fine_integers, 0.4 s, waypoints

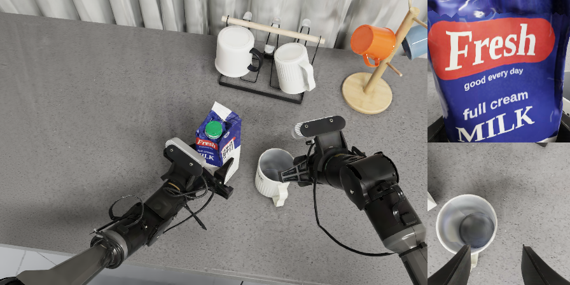R 374 -125 166, 50 19 -84, 35 -94 0, 44. L 396 62 127, 83 -51 -24, -52 -86 3, 67. Camera 12 40 866, 49 3 -87, 9 -100 2
37439,-12478,16566,-28755,-5246,-8331,4390,39576,6168,12651,21503,-5728,16740,6674

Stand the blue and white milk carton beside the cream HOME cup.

37439,-12481,16578,-28754,-5247,-8337,4460,38432,3911,9094,21742,-5499,17313,6146
